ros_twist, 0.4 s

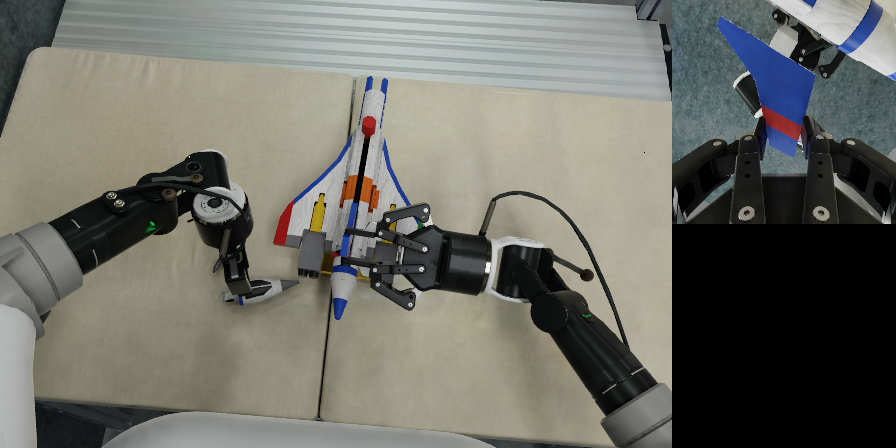R 389 -25 217, 8 100 0, -86 7 -50, 34. L 388 136 62, -27 -9 -96, 92 27 -29, 50. Camera 98 -28 962, 39 3 -92, 8 -100 0

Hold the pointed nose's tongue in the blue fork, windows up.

right_twist: {linear: {x: 0.001, y: -0.003, z: -0.011}, angular: {x: -0.06, y: 0.00, z: 0.02}}
right_gripper: {position: 0.000}
left_twist: {linear: {x: 0.000, y: 0.000, z: 0.000}, angular: {x: 0.00, y: 0.00, z: 0.00}}
left_gripper: {position: 0.051}
